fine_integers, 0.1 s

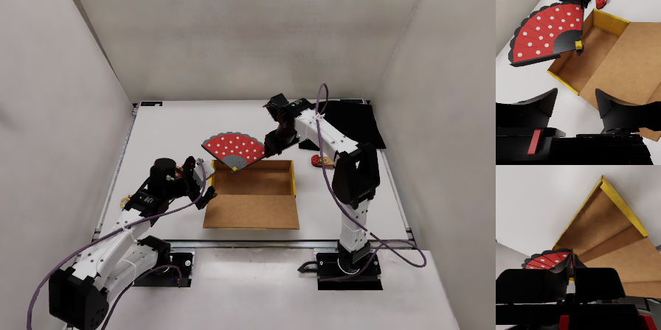R 350 -57 157, 19 13 -97, -83 -52 -22, 3. L 231 155 164, 59 -66 -47, -80 -57 -20, 86. Camera -209 2 946, 54 2 -84, 1 -100 -2
34966,-5687,15705,-25675,14235,-1500,292,23112,15487,16354,21109,-12480,14117,8565

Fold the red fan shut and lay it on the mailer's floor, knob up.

34298,-5410,15266,-25823,14129,-1301,0,24320,14632,16305,21252,-12097,14475,8613
